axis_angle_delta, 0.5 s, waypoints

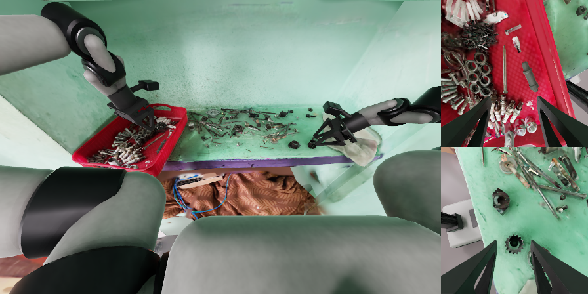R 442 -304 43, 17 56 -81, 95 -30 0, 44. L 438 312 109, 18 -10 -98, -50 -86 0, 59. Base. Camera 66 64 391, 69 -1 -72, 0 -100 1

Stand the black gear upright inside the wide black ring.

right position: -0.3 0.2 -1.6; rotation: 0.55 0.83 -0.01 0.6; gripper: 4.2
left rotation: 0.72 0.49 0.49 0.1; gripper: 6.0
base: 0.0 0.0 0.0
